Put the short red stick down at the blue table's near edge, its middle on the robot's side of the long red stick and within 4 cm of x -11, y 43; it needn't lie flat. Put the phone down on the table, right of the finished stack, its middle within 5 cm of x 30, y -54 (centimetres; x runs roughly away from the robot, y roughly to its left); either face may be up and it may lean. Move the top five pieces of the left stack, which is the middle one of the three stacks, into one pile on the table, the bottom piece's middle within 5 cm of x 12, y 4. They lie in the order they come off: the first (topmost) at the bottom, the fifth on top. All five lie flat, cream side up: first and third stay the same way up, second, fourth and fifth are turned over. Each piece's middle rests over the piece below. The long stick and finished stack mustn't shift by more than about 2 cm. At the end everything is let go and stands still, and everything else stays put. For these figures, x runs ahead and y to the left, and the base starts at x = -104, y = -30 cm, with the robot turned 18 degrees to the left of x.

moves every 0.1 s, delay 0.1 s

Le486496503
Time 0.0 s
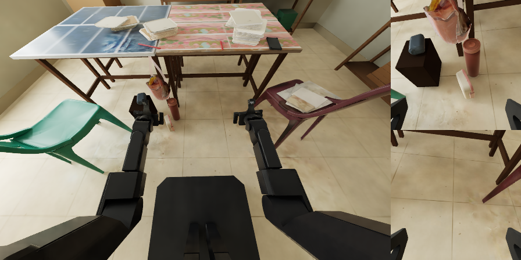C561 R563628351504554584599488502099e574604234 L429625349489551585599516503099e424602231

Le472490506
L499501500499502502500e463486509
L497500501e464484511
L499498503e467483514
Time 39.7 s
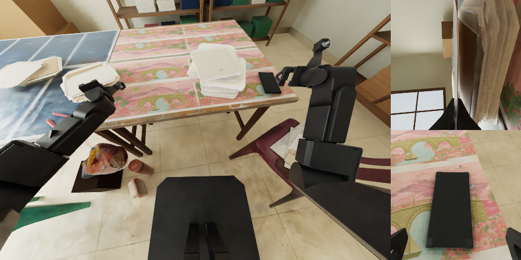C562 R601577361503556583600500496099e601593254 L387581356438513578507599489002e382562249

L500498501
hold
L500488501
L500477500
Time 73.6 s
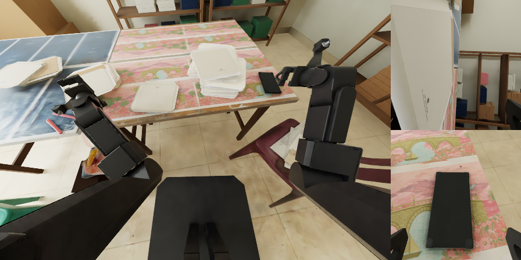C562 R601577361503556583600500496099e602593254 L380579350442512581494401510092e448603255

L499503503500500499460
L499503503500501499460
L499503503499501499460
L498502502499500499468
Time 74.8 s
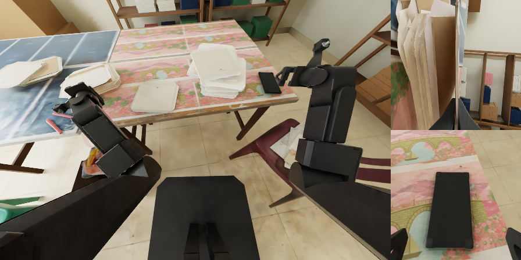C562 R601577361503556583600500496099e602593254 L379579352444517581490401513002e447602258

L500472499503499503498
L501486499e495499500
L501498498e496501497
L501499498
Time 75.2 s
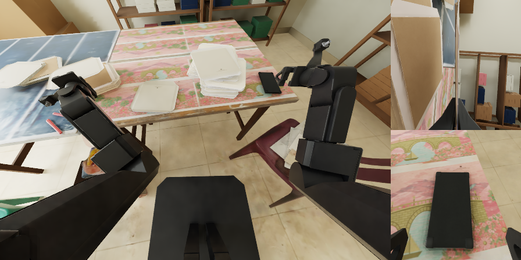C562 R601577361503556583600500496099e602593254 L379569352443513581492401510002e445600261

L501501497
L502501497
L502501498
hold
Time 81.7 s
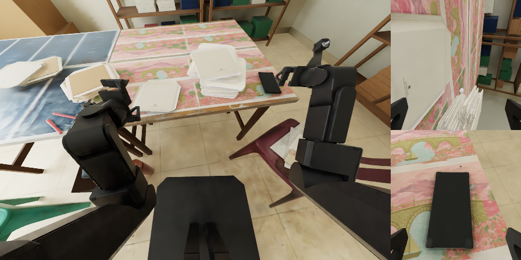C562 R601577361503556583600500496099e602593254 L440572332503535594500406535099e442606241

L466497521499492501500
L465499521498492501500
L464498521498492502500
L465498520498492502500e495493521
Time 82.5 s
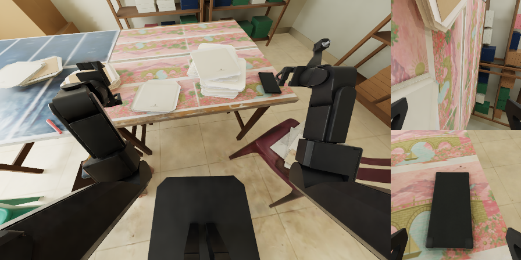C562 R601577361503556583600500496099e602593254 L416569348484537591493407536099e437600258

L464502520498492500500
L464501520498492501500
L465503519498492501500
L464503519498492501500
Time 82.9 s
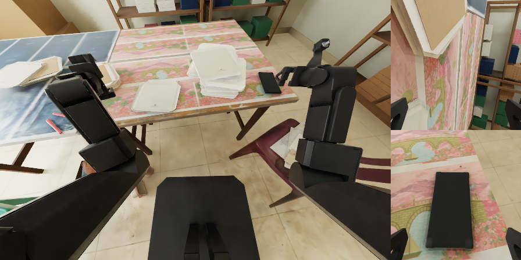C562 R601577361503556583600500496099e602593254 L402569358474538589489408536099e435596266

L465504519498492500500
L464503519498492500500e497487520
L463504519498492500500
L467505520498493498500
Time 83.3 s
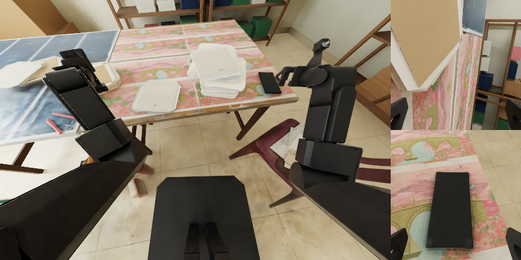C562 R601577361503556583600500496099e602593254 L389569365464539585485408536099e434591273

L468506520498493499500
L465504520498492500500
L466504519498493499500
L466504519498493499500
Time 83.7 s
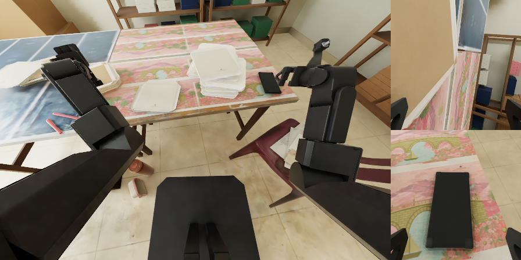C562 R601577361503556583600500496099e602593254 L378569374457540581481408536099e432584281

L464505518498492499500
L466506518498493499500
L471515515498494499500
L475525512498495498500
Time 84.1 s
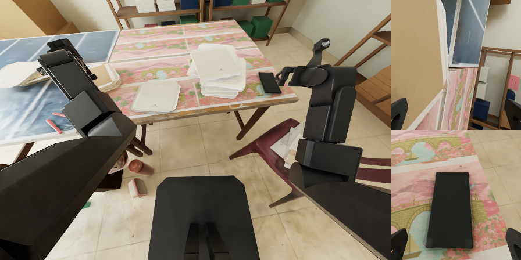C562 R601577361503556583600500496099e602593254 L366570382449540576478408533099e428578287

L486534505497497498500
L493536499497499498500
L495520496
L495516494
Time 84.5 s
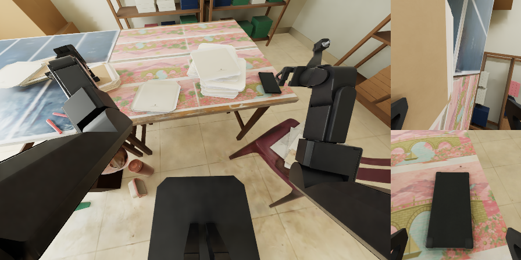C562 R601577361503556583600500496099e602593254 L363576385448540576477408532099e427576288

L500515487497499500500
L504516481497499500500
L506515477
L510514479
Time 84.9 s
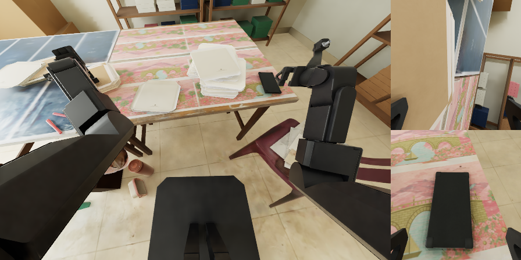C562 R601577361503556583600500496099e602593254 L363576382447540575477408532099e428578286

L511514480
L511514479
L510514479
L511514479
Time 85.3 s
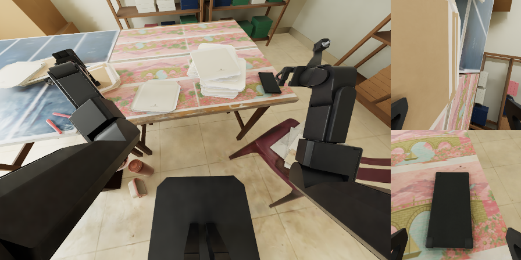C562 R601577361503556583600500496099e602593254 L367576376447540575476408532098e431583283

L507514485
L503514491
L501495495497500499500
L501476495497500499500
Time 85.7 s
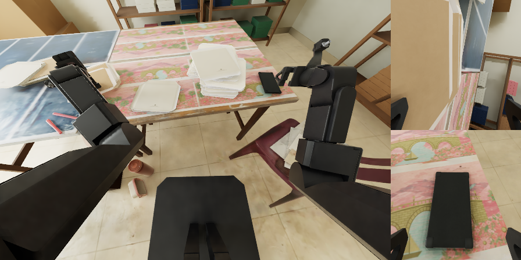C562 R601577361503556583600500496099e602593254 L369576372447541575476409532098e433585281

L506476485501500503500
L511480474507500507500
L514490463507498507500
L522504463505499505500
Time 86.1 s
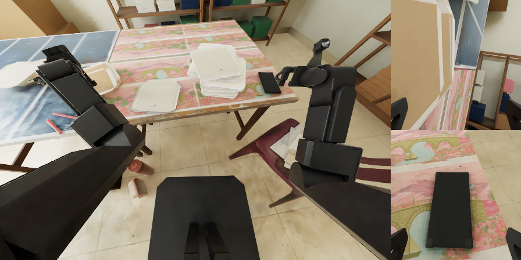C562 R601577361503556583600500496099e602593254 L373570366447538576477407530099e435587279

L521497466506500505500
L515491467507499506500
L509492477505499505500
L509496481504499503500
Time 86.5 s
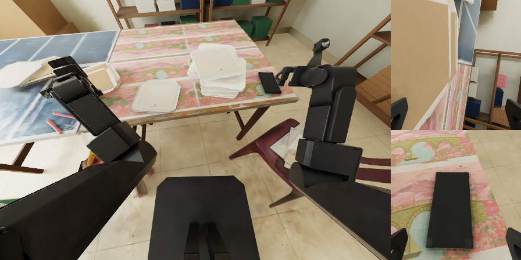C562 R601577361503556583600500496099e602593254 L382571356446531578482405525099e443596269

L508496481504499503500
L508498480503499503500
L506500483502499502500
L504497486502499502500
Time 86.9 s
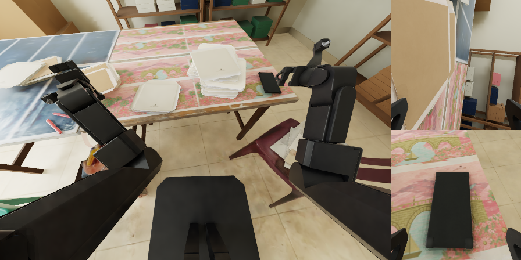C562 R601577361503556583600500496099e602593254 L385570351445526579485403521099e448599265

L503497487502499502500
L503498488502499502500
L503500489
L504499489502500502500
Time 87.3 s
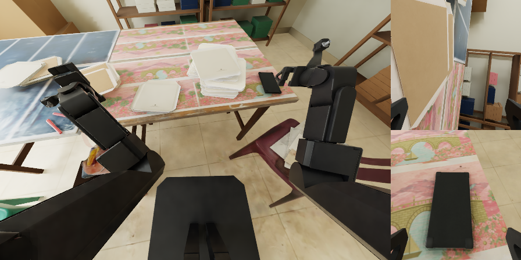C562 R601577361503556583600500496099e602593254 L387570348444524579486403519099e450601262

L503499489e498506486
L501501491e496505489
L498499493
L498496496
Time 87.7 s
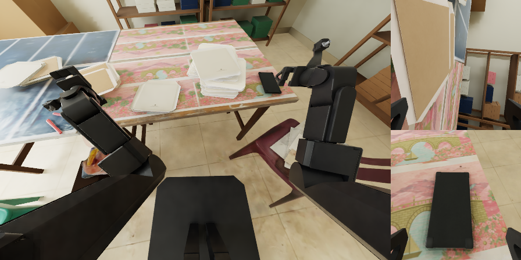C562 R601577361503556583600500496099e602593254 L389571345444522580486403518099e451602259

L498496496
L498496496
L498496496
L498497497
L498499498
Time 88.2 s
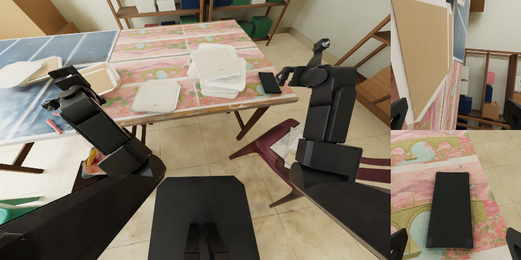C562 R601577361503556583600500496099e602593254 L388570345444521580487402517099e451602259

hold
hold
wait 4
L500511498502500501500
L499522497504500503500
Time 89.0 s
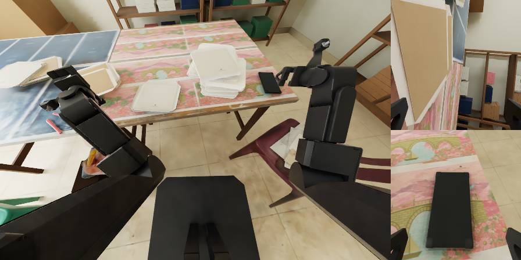C562 R601577361503556583600500496099e602593254 L388569344443519580489402516099e450603257

L500537496502501501500
L502547497501501499500
L494532511
L487522524497500496500e483496510
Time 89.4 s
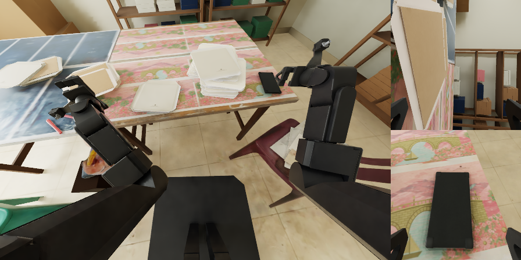C562 R601577361503556583600500496099e602593254 L387576343443510581496400509099e452605250

L482508533499501497500e475492522
L479498534
L490504523499500498460
L498509511498500497460
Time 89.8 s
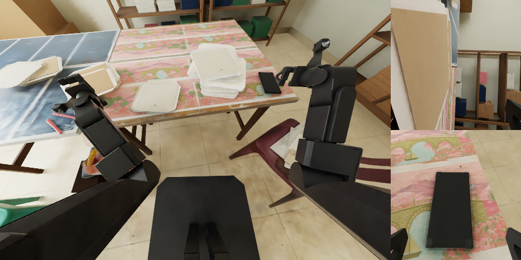C562 R601577361503556583600500496099e602593254 L379578353443511581494401509085e446603255

L502506504500501499460
L502505503500501499460
L501507502499500499460
L501506502499500499468
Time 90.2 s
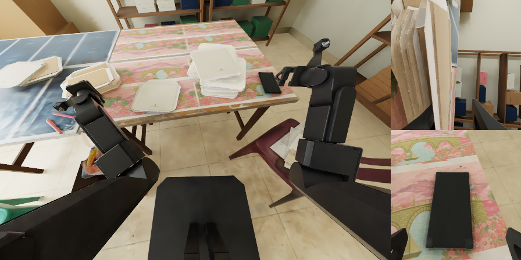C562 R601577361503556583600500496099e602593254 L379579354443511581494401509012e445603256

L502505502499500499488
L501502501
hold
hold
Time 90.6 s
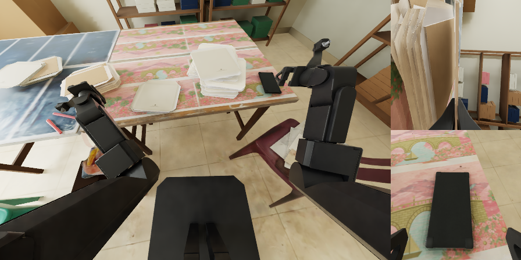C562 R601577361503556583600500496099e602593254 L380580354443513581493401511002e445602257

L500482500
L500466500
L500444502503500502498
L498435501505500503498
L496453499505500503498
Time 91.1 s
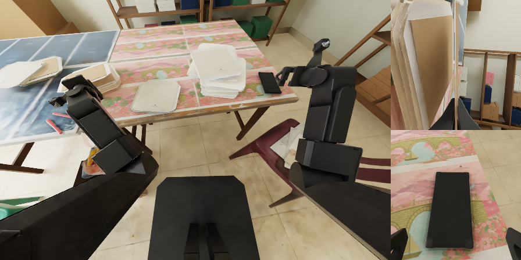C562 R601577361503556583600500496099e602593254 L381570355444517581490402514002e443600261

L497475498504500503498
L499494498
L500497498
L500497498
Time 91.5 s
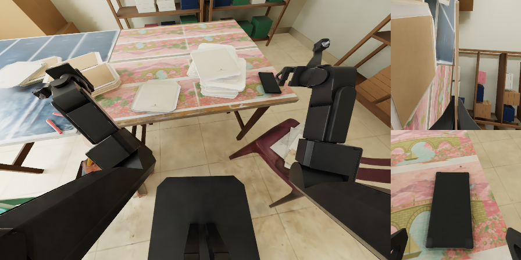C562 R601577361503556583600500496099e602593254 L380564355444514582491401511002e441598264

L500497498
L500497498
L499497499
L499499499
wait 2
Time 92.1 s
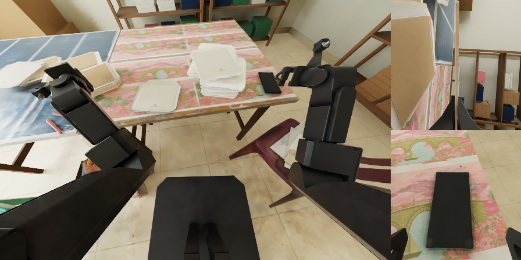C562 R601577361503556583600500496099e602593254 L380563354444513582492401510002e441599263

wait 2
L514498496499504503498
L529497492498508505498
L536496490498510506498
L537495490499510506498
L538493491499510506498
